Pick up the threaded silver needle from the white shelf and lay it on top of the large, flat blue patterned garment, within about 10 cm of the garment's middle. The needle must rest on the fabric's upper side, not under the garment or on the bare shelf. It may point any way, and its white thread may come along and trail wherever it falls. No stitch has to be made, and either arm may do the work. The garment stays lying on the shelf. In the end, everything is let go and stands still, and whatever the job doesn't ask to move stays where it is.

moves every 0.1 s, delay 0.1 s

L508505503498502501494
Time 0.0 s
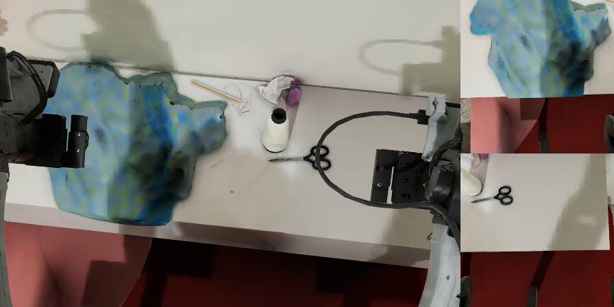C565 R564685321506588548599500488098 L438685336507588547599498490098

L515510507496504501494
L530521514492507503485
L540529519490508504487
L548536523488509506480
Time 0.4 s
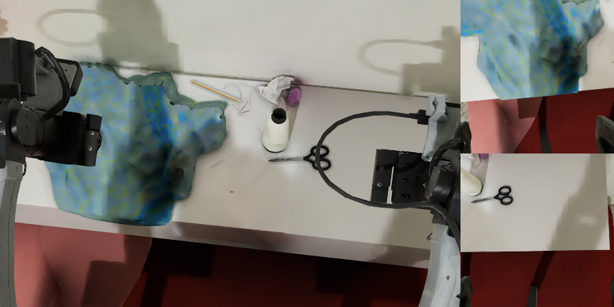C565 R564685321506588548599500488098 L446689339510591541598498481084

L549539524487509507485
L550541526487510507479
L550540528488510507485
L551536529490511506478
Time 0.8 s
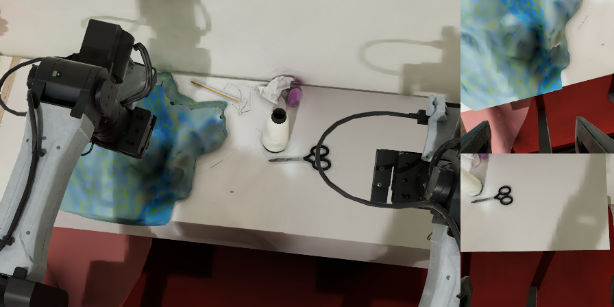C565 R564685321506588548599500488098 L463705345507598520594500465056

L551536529491511505485
L548540527491512505481
L546544525490512505487
L540546522492511504494
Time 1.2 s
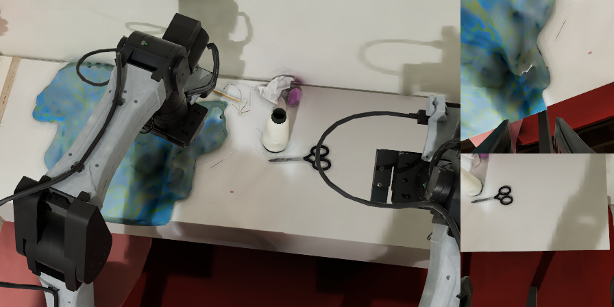C565 R564685321506588548599500488098 L482724355502600503587500451025

L535547519495509502500
L526542515499506500500
L522537514502503499500
L514532507
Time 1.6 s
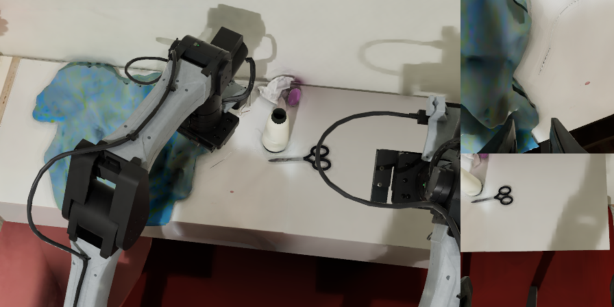C565 R564685321506588548599500488098 L491739359499600498583500445025

L507534500
L503529498
L501522498
L502513498
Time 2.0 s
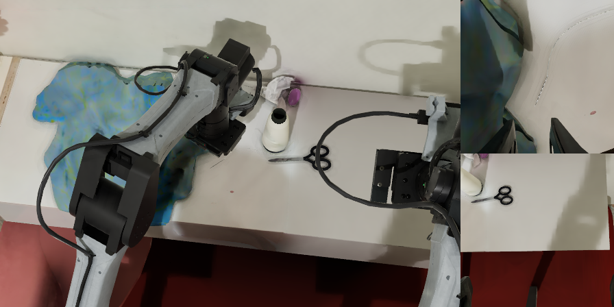C565 R564685321506588548599500488098 L493748360499600499583500444025

L502508499
L502506499
L502505499
L502505499
L502505499
L501505499
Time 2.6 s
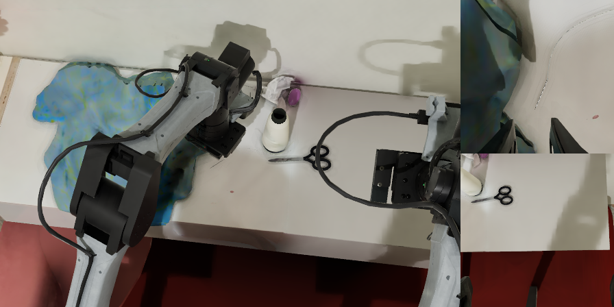C565 R564685321506588548599500488098 L493749360499600499582500443025

L501503499
hold
hold
hold
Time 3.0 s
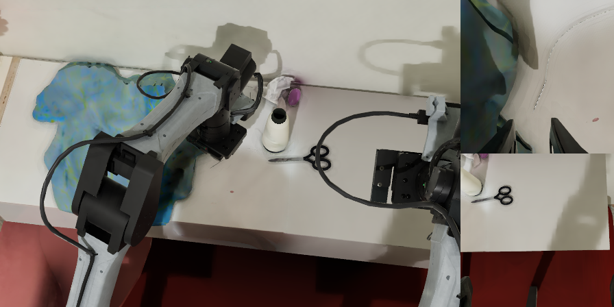C565 R564685321506588548599500488098 L493750360499600498583500444025

hold
L500506498
L501513496
L501516494
L501514495499499500500
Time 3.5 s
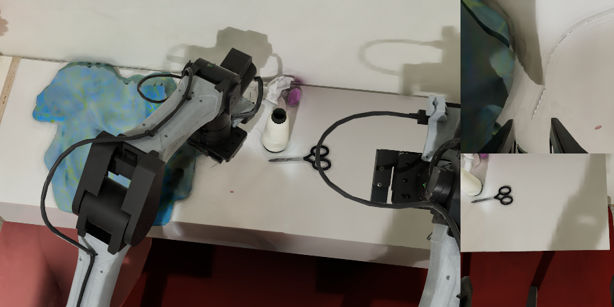C565 R564685321506588548599500488098 L494754359499600498583500444025

L501509497
L500508498
L500508498
L500506498
